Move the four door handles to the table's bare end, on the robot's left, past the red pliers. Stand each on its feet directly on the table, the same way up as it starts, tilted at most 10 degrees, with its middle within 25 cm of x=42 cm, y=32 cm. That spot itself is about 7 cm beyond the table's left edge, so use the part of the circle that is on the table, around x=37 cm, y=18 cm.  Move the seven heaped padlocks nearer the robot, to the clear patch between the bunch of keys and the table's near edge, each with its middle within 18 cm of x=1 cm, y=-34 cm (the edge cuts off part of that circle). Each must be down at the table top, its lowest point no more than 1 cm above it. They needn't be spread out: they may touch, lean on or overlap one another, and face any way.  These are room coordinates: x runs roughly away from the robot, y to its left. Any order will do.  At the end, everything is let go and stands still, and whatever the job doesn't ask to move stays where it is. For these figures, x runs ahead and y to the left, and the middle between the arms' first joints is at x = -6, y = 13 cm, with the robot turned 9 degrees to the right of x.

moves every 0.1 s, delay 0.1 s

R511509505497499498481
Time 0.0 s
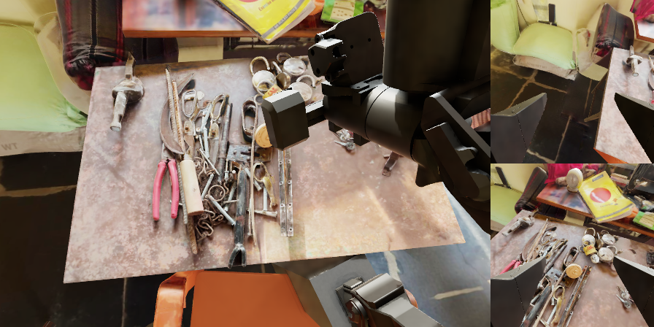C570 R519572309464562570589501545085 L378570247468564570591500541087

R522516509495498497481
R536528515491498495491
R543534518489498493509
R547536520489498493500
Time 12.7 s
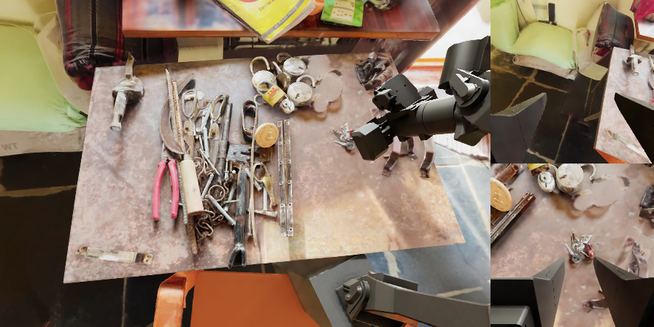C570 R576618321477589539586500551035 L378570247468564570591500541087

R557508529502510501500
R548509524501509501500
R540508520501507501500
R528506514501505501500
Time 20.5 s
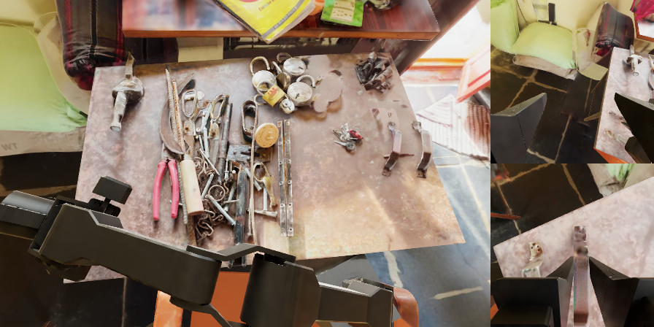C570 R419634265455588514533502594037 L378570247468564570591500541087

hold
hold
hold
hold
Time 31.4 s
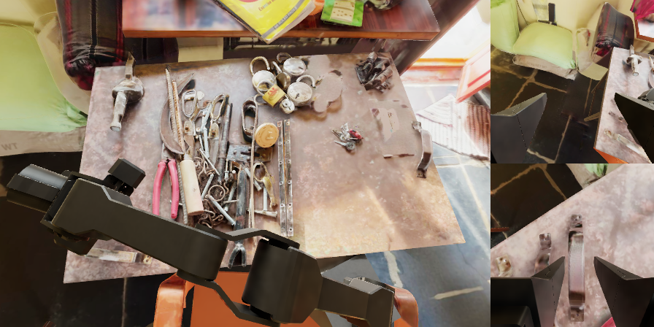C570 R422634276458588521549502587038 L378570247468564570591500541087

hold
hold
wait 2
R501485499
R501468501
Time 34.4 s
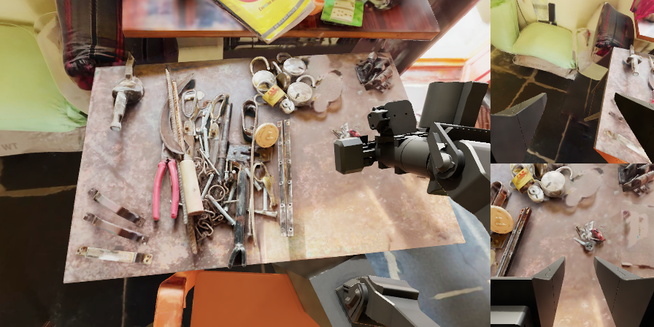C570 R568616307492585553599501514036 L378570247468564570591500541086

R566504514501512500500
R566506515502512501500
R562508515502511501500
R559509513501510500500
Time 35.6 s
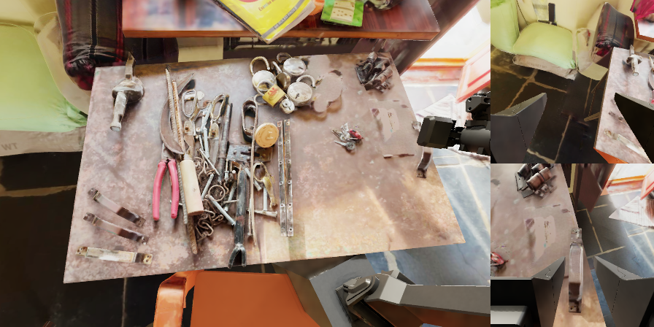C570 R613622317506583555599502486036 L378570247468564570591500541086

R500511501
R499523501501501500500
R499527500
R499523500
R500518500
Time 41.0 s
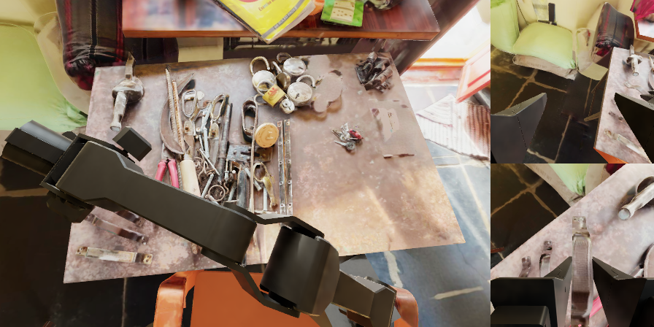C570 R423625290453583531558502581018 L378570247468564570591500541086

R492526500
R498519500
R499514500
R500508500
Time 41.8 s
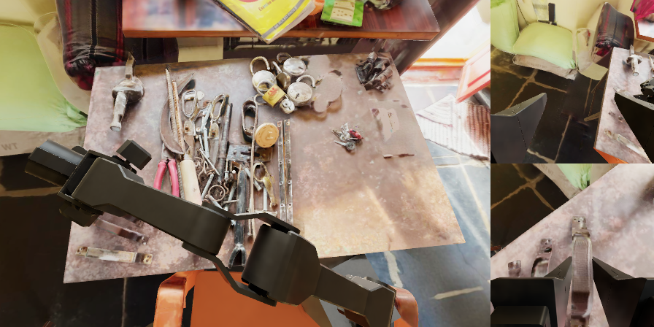C570 R421634290454583531557502582018 L378570247468564570591500541086

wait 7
R500500500500500500516
R500501500500500500516
R500500499500500500515
R500501500
hold
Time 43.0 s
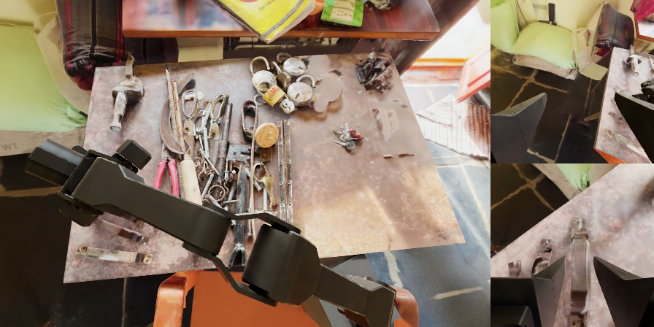C570 R421634290453583531557502582032 L378570247468564570591500541086

hold
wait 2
R500484501
R501468500
R516458509500501499532
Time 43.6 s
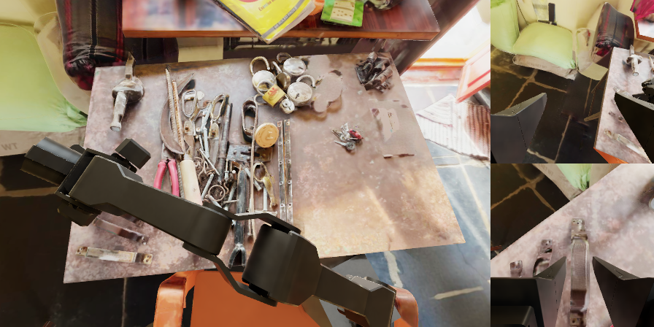C570 R422626290454583531558502582038 L378570247468564570591500541086

R532460520499503496532
R547476529498504492519
R554487533498505491500
R557498534498505492500
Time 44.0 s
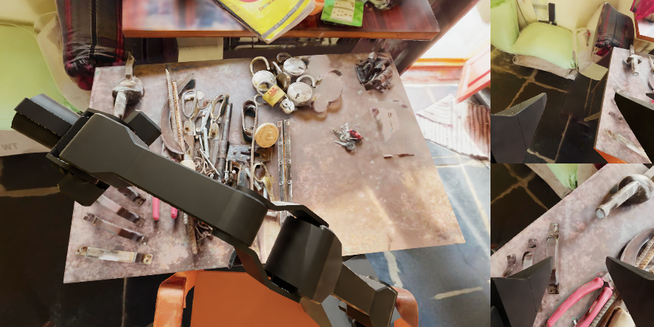C570 R438617300463587532562498578063 L378570247468564570591500541086

R557499534498504493500
R557499534498503493500
R557499534498503493500
R557500535498504493500
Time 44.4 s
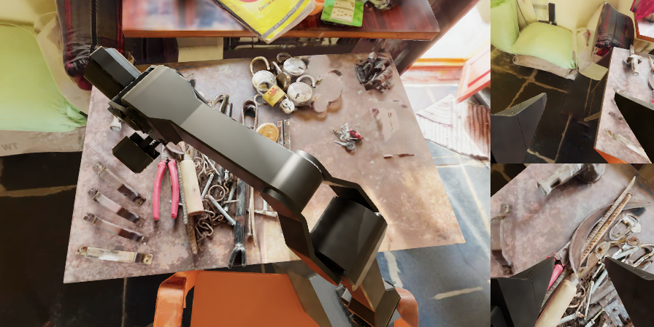C570 R461616314473591531566494575063 L378570247468564570591500541086

R557502535498505492500
R557503534498505492500
R557504535498504492500
R556506535498504492500
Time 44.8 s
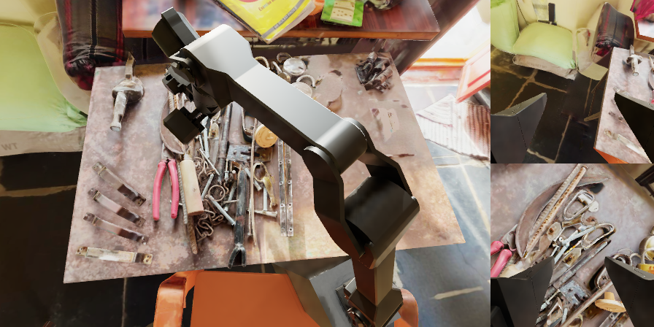C570 R484617328485594530570489571063 L378570247468564570591500541086

R557508535498504492500
R553510533498504493500
R550511531498504493500
R541509526499503494500
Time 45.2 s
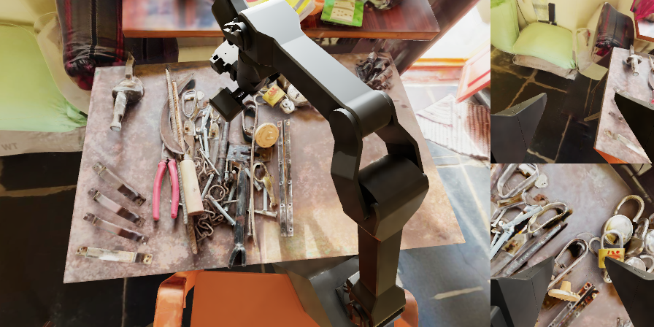C570 R508621343497596527573483567063 L378570247468564570591500541086

R534508521499503495500
R524505515499502497500
R518505511499501498500
R509502506
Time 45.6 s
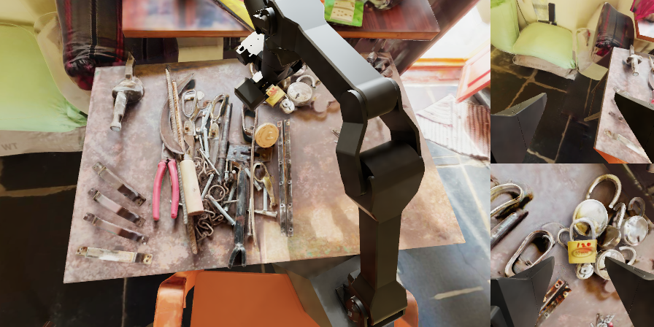C570 R517624348502597526574481565063 L378570247468564570591500541086

R502501502
hold
hold
hold
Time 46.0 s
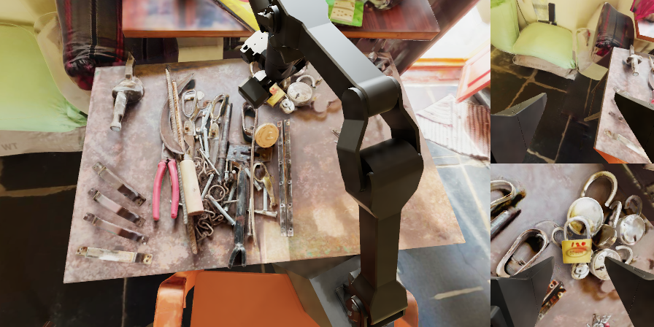C570 R517624349502597526573481565063 L378570247468564570591500541086

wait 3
R502512501
R502523503500499500500
R503527504
R503523504
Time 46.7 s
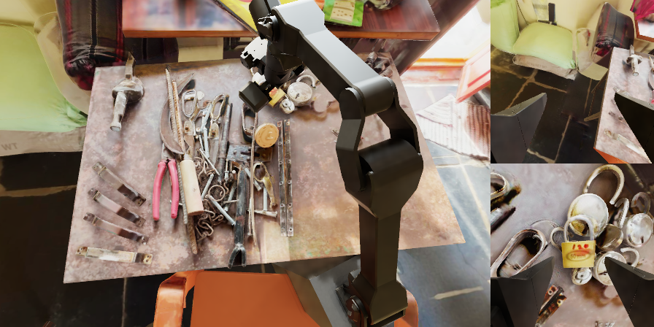C570 R518631350502597526573481566063 L378570247468564570591500541086

R503517503
R502514502
R501508501500499500460
R501503500500499500460
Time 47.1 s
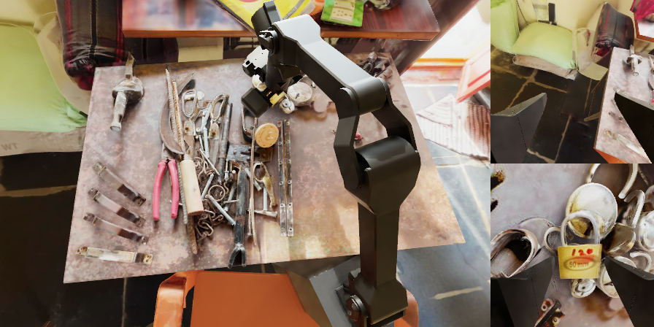C570 R519636350502597526573481566048 L378570247468564570591500541086

R500501500500500500460
R500499501500500500460
R500499500500500500460
R500500500500500500460
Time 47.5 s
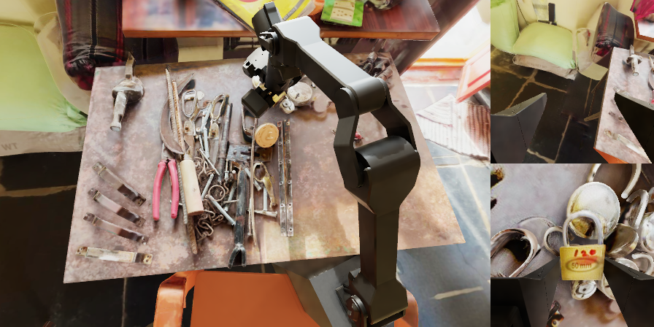C570 R519636350502597526572481566046 L378570247468564570591500541086

R500486499
R500473500
R500467501
R500469500
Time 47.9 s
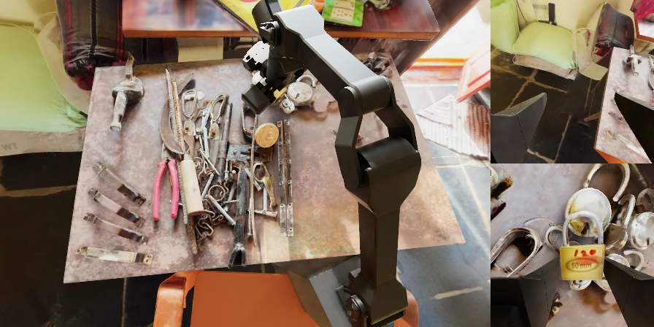C570 R519628350502597526572481566046 L378570247468564570591500541086

R501481500
R500493500
hold
hold
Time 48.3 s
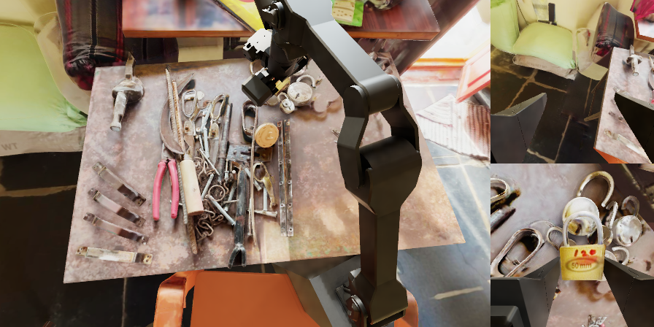C570 R519624350502597525572481566046 L378570247468564570591500541086

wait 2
R509500486500501501490
R517501472499502501490
R528502457498504502490
R533501449497504503490
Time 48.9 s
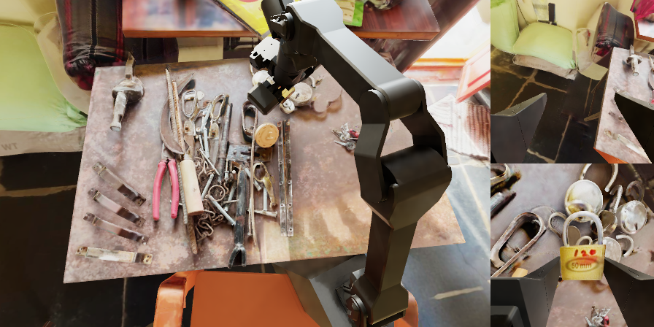C570 R525624340502597524574482565046 L378570247468564570591500541086

R536502443497505504490
R536502443497505504490
R536502443498505504490
R536502443498504503490
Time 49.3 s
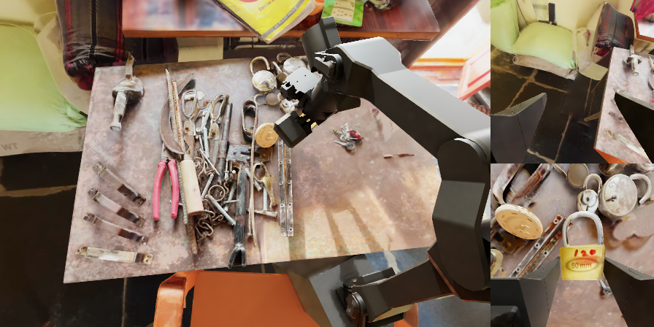C570 R541624315498598520580490559046 L378570247468564570591500541086

R537502443497504503490
R536501443497504503490
R535502443497505504490
R536502443497505504490
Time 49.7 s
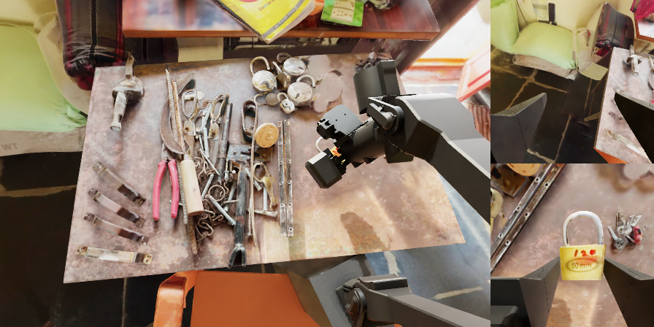C570 R556624292494598517584496554046 L378570247468564570591500541086

R534503444497504503490
R534504446498504503490
R526515458498503503490
R519525470499503502490
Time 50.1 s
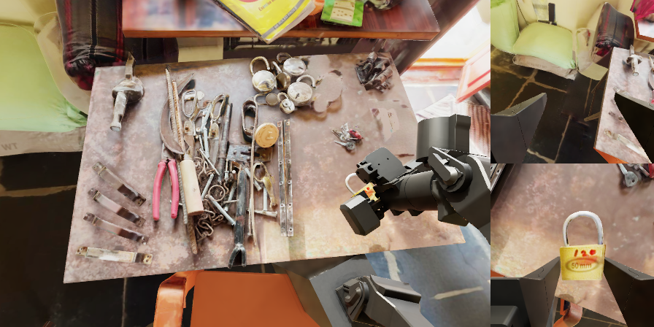C570 R567627274491599514587501550046 L378570247468564570591500541086

R509527485
R504525494
R500519499
R500515500
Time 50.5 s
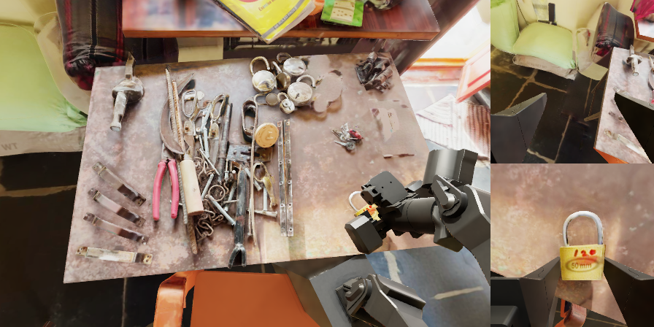C570 R569636270491598515587501549046 L378570247468564570591500541086

R500507501
hold
hold
hold
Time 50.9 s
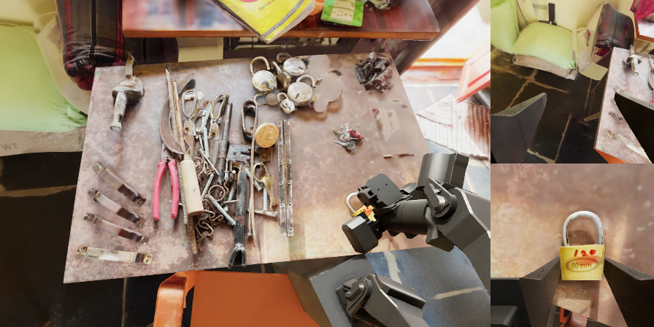C570 R569638270491598515587501549046 L378570247468564570591500541086

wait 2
R500500500500500500518
R500500500500500500518
R500500500499500500517
hold
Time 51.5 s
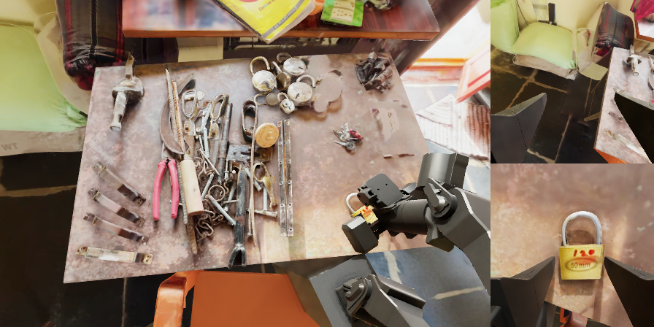C570 R569638270490599514587501549065 L378570247468564570591500541086

hold
hold
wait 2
R500485500
R500469500
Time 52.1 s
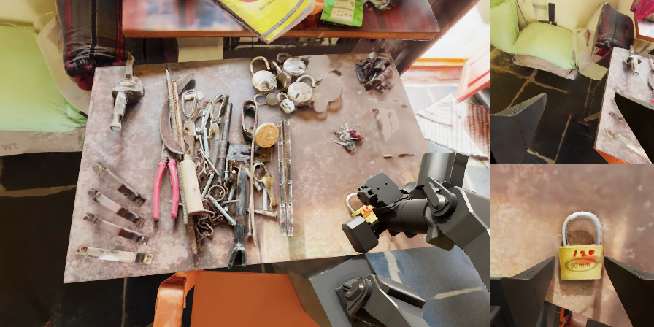C570 R570637271491598515587501549061 L378570247468564570591500541086

R491465516500503502486
R482468533499507503486
R474481548498511504494
R470495553497512505507
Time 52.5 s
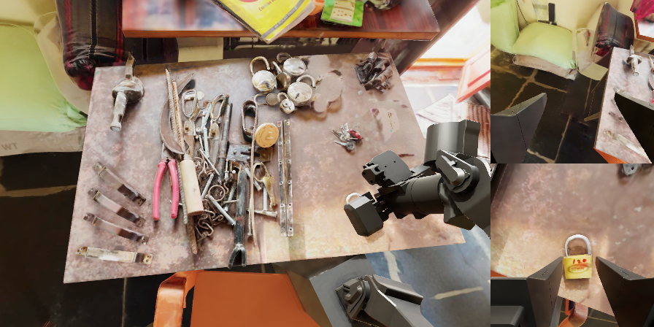C570 R562624284488598513592506539048 L378570247468564570591500541086

R468502556498512506500
R469501558498513506500
R469500557498513506500
R469500557498512505500
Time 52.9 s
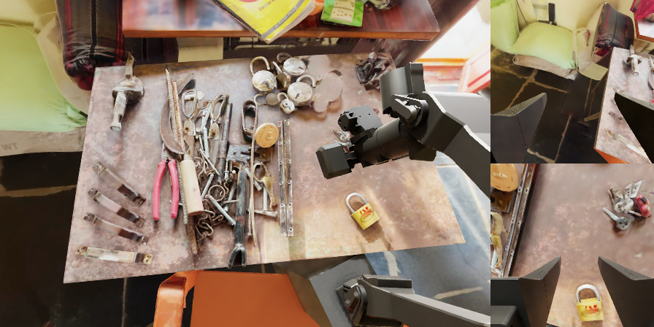C570 R551625304483598513596513524046 L378570247468564570591500541086

R469500557498512505500
R468500557498513505500
R471500553498512505500
R473501549497511505500
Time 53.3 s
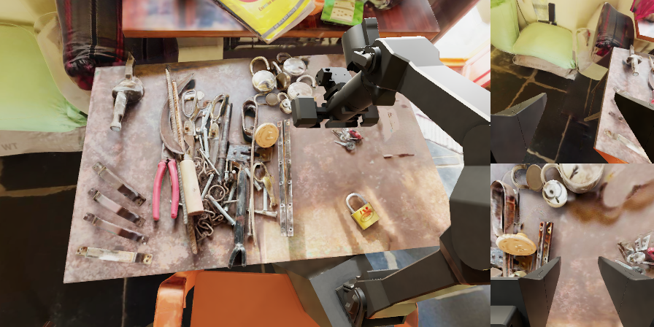C570 R539626327479597513598520507046 L378570247468564570591500541086

R477500542498509504500
R480501534498507504500
R487500524499506503500
R490500517499504502500
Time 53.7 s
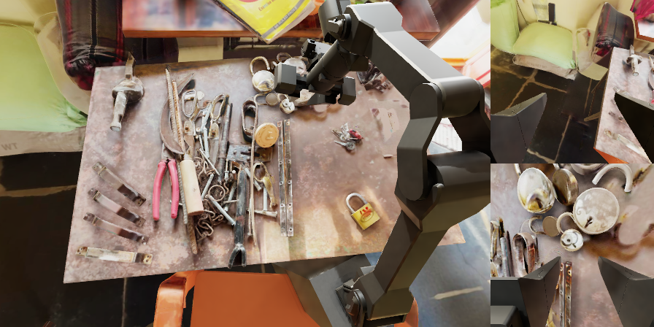C570 R531626342476596513597525495046 L378570247468564570591500541086

R496501509
R498500503
hold
hold
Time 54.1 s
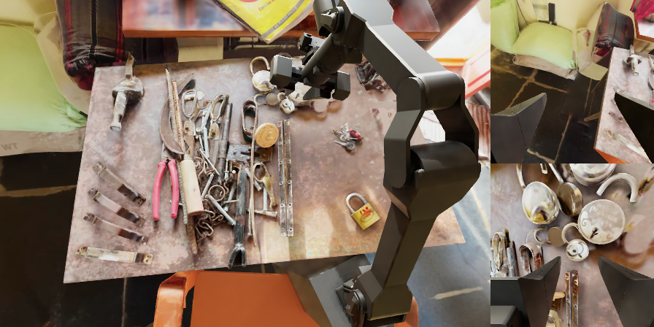C570 R530626344476596513597525494046 L378570247468564570591500541086

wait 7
R498511500
R495523501
R494526501
R494523501
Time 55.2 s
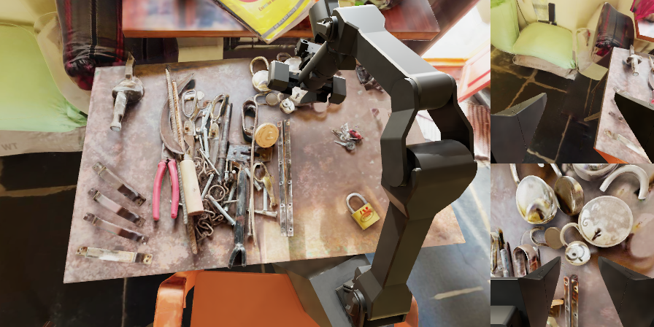C570 R528633344476596513597525494046 L378570247468564570591500541086

R496517501
R496513500
R498506500501500500460
R499502500501500500460
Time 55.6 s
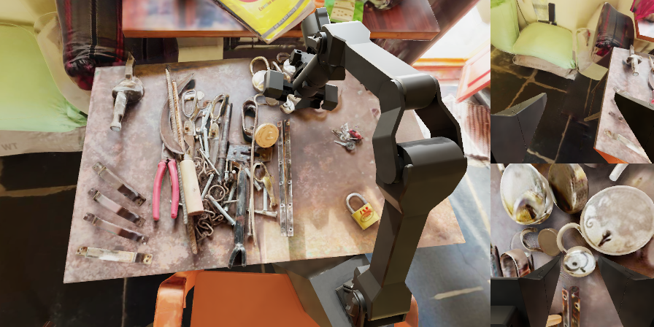C570 R527638344475596513597525494035 L378570247468564570591500541086

R499500500500500500466
R501501500500500500467
R500500500500500500467
R501500499500500500467
